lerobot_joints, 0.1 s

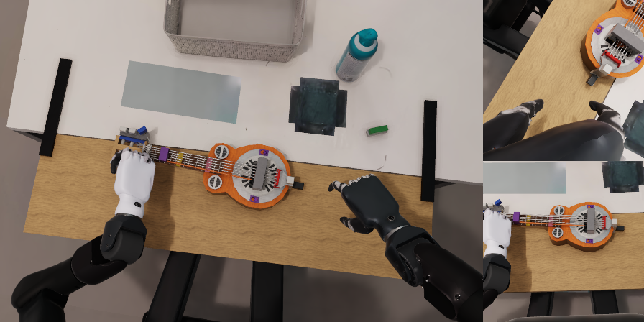R joints -105 -69 134 -17 24 6 -18, 413 -221 151, -10 34 -93, 86 51 9, 58, tips -17 84 170, -16 161 178, -33 104 137, -39 104 115, -53 104 115. L joints -28 32 -39 -27 105 9 -64, 444 238 83, 23 37 -90, 92 -39 7, 8, tips 42 113 146, 40 153 143, 50 116 106, 63 116 91, 86 113 82. Camera 297 -33 1038, 20 3 -98, 14 -99 0
{"right_j1.pos": -104.8, "right_j2.pos": -68.8, "right_j3.pos": 133.6, "right_j4.pos": -16.5, "right_j5.pos": 23.6, "right_j6.pos": 5.8, "right_j7.pos": -17.9, "right_grip.pos": 87, "right_thumb_x.pos": -17.0, "right_thumb_y.pos": 84.2, "right_thumb_z.pos": 169.6, "right_index_x.pos": -16.1, "right_index_y.pos": 161.0, "right_index_z.pos": 177.5, "right_middle_x.pos": -33.4, "right_middle_y.pos": 104.2, "right_middle_z.pos": 136.6, "right_ring_x.pos": -39.0, "right_ring_y.pos": 104.4, "right_ring_z.pos": 115.4, "right_little_x.pos": -53.4, "right_little_y.pos": 104.1, "right_little_z.pos": 114.8, "left_j1.pos": -28.1, "left_j2.pos": 32.1, "left_j3.pos": -39.3, "left_j4.pos": -27.1, "left_j5.pos": 105.4, "left_j6.pos": 9.3, "left_j7.pos": -64.3, "left_grip.pos": 14, "left_thumb_x.pos": 41.7, "left_thumb_y.pos": 113.2, "left_thumb_z.pos": 145.5, "left_index_x.pos": 40.1, "left_index_y.pos": 153.4, "left_index_z.pos": 143.4, "left_middle_x.pos": 50.0, "left_middle_y.pos": 116.5, "left_middle_z.pos": 106.4, "left_ring_x.pos": 62.6, "left_ring_y.pos": 115.8, "left_ring_z.pos": 91.1, "left_little_x.pos": 85.6, "left_little_y.pos": 113.3, "left_little_z.pos": 82.1}

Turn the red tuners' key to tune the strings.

{"right_j1.pos": -104.8, "right_j2.pos": -68.8, "right_j3.pos": 133.6, "right_j4.pos": -16.5, "right_j5.pos": 23.6, "right_j6.pos": 5.8, "right_j7.pos": -17.9, "right_grip.pos": 91, "right_thumb_x.pos": -16.9, "right_thumb_y.pos": 85.0, "right_thumb_z.pos": 169.5, "right_index_x.pos": -16.1, "right_index_y.pos": 160.9, "right_index_z.pos": 177.6, "right_middle_x.pos": -33.4, "right_middle_y.pos": 104.2, "right_middle_z.pos": 136.6, "right_ring_x.pos": -38.9, "right_ring_y.pos": 104.4, "right_ring_z.pos": 115.3, "right_little_x.pos": -53.4, "right_little_y.pos": 104.1, "right_little_z.pos": 114.8, "left_j1.pos": -27.7, "left_j2.pos": 23.0, "left_j3.pos": -34.4, "left_j4.pos": -24.2, "left_j5.pos": 114.6, "left_j6.pos": 6.5, "left_j7.pos": -71.9, "left_grip.pos": 0, "left_thumb_x.pos": 41.7, "left_thumb_y.pos": 113.1, "left_thumb_z.pos": 145.6, "left_index_x.pos": 40.1, "left_index_y.pos": 153.4, "left_index_z.pos": 143.4, "left_middle_x.pos": 50.0, "left_middle_y.pos": 116.5, "left_middle_z.pos": 106.4, "left_ring_x.pos": 62.6, "left_ring_y.pos": 115.8, "left_ring_z.pos": 91.1, "left_little_x.pos": 85.5, "left_little_y.pos": 113.3, "left_little_z.pos": 82.0}
